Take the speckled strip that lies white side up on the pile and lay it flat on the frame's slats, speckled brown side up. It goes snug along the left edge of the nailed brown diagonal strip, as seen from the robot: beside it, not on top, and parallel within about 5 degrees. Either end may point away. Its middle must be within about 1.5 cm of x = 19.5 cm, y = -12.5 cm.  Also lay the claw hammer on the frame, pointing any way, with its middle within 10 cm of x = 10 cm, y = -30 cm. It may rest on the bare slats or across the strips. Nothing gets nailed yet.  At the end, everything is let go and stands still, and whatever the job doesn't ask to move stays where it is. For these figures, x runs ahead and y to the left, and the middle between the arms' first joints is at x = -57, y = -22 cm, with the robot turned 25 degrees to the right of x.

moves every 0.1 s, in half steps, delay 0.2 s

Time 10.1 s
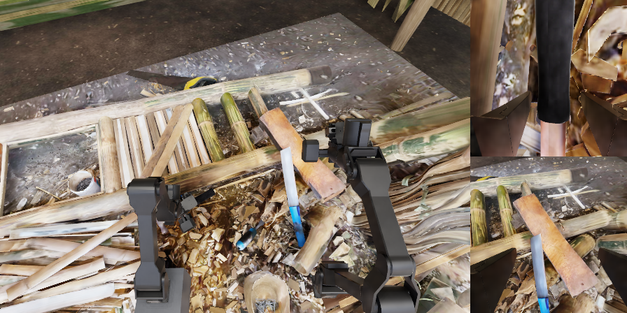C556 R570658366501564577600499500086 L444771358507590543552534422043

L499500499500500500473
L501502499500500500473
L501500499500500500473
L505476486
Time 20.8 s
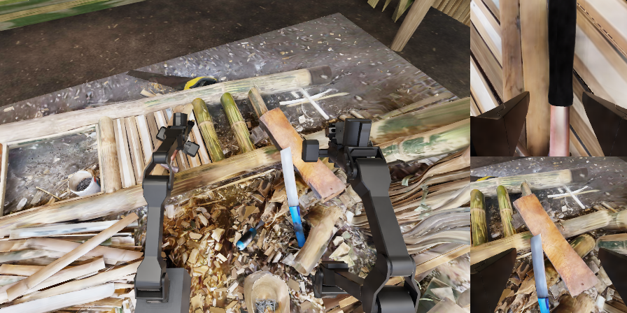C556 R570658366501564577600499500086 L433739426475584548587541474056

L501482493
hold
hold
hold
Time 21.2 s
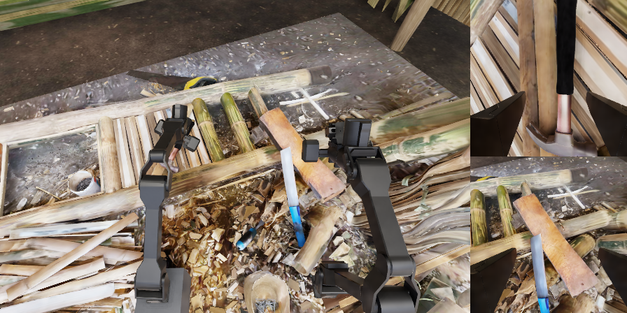C556 R570658366501564577600499500086 L435728423475584549587541474063

hold
L490496496500498500500
L458492483500488497500
L421482465498476493500
L377472444500462489500
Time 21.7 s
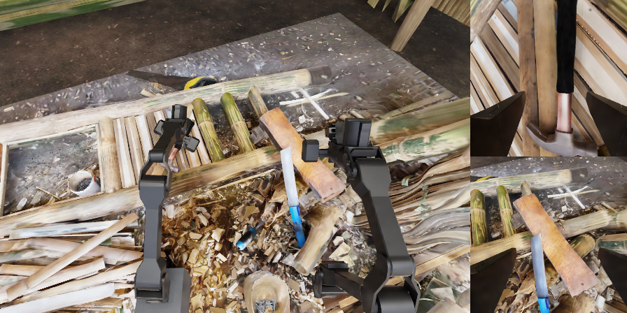C556 R570658366501564577600499500086 L433728423475584548588541475063

L350464418501452487500
L331462388501442484500
L326462358502434483500
L330462327504426481500
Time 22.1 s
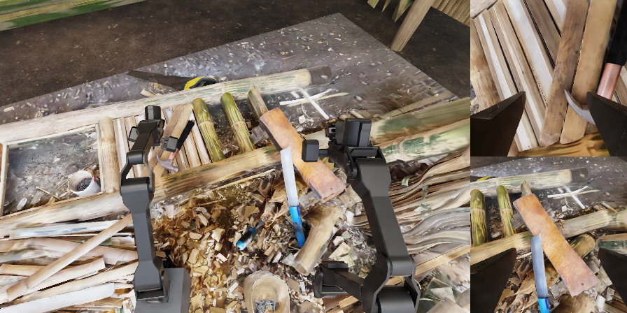C556 R570658366501564577600499500086 L408722410468586540594534501063

L345466299505420480500
L368470280506416481500
L397480263506414481500
L434488259508414483500
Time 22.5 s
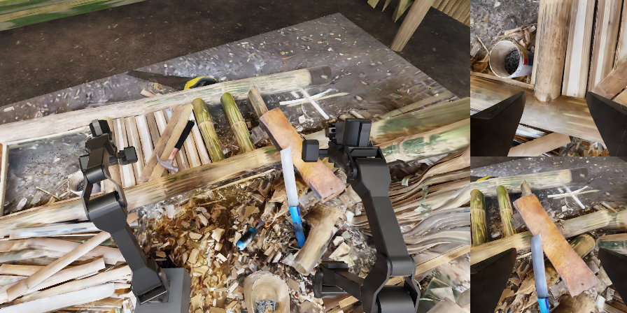C556 R570658366501564577600499500086 L375714374462590523584522550063

L467494265509416484500
L498504278511418485500
L522510300511420488500
L541516326511426488500
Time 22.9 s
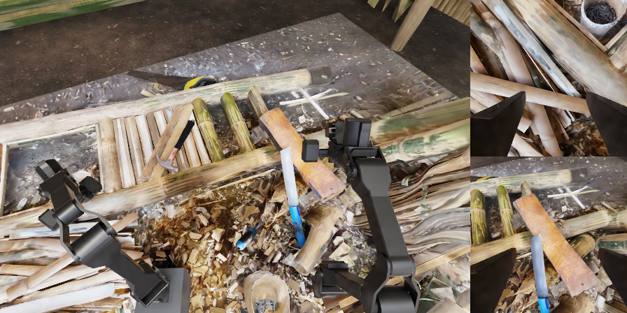C556 R570658366501564577600499500086 L363711332463593507548512587063

L552520352510434490500
L555520382507444493500
L552522412505454494500
L540516439506466497500
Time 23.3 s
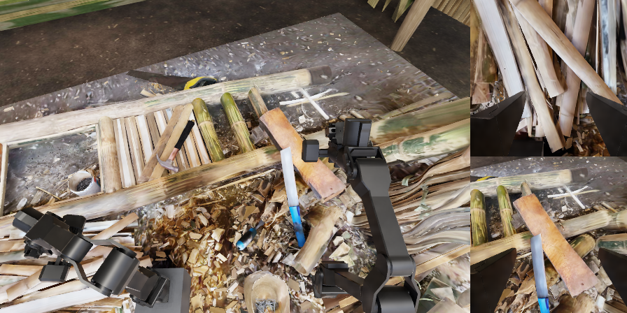C556 R570658366501564577600499500086 L372713293471595495493503600063

L524510465504480498500
L508502486500492500500
hold
hold
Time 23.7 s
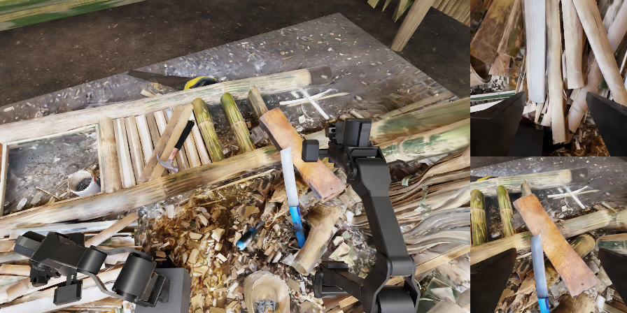C556 R570658366501564577600499500086 L379716282474596492473500596063

hold
hold
L497508497
L487528491503500497500
L477556481504502496500
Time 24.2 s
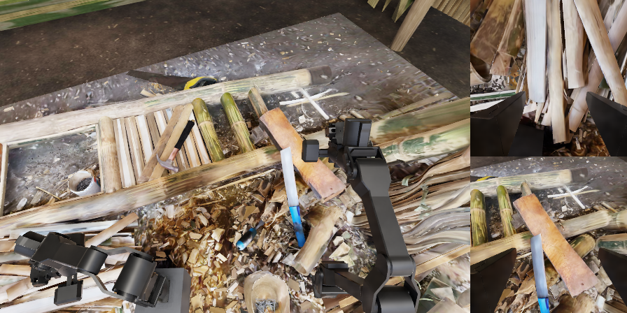C556 R570658366501564577600499500086 L379716282474596492473501596063

L472578471505502494500
L473590464507502493500
L480592460508502494500
L488584459508502497500
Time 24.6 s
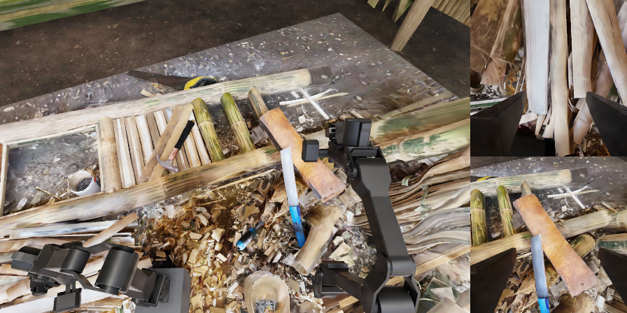C556 R570658366501564577600499500086 L374728277477597495473498596063

L497568468507502498500
L501542479
L503518494
hold
